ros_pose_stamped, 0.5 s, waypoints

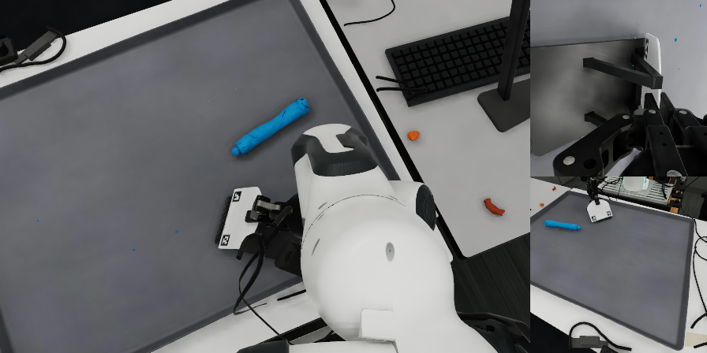R 396 -48 68, 40 56 -72, 41 59 69, 9. Camera 153 27 1006, 31 -12 -94, -37 -93 0
pose: {position: {x: 0.3963, y: -0.0484, z: 0.0678}, orientation: {x: 0.278, y: 0.885, z: 0.355, w: 0.116}}
gripper: {position: 0.0092}

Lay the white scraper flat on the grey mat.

pose: {position: {x: 0.3955, y: -0.0492, z: 0.0678}, orientation: {x: 0.283, y: 0.883, z: 0.357, w: 0.113}}
gripper: {position: 0.0000}
